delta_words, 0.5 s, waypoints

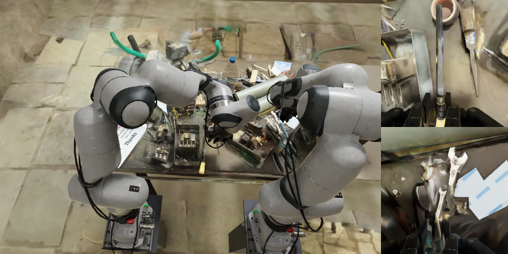R 468 1019 631, 2 100 -6, 95 0 33, 28. L 97 1014 518, -35 93 5, 93 36 -13, 25. Camera 1115, -1 86 51, 100 1 0

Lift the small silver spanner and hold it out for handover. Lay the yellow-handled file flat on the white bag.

R left 1 down 11 near 1 tipaway 0 L left 4 down 12 away 8 tipleft 1 close 1
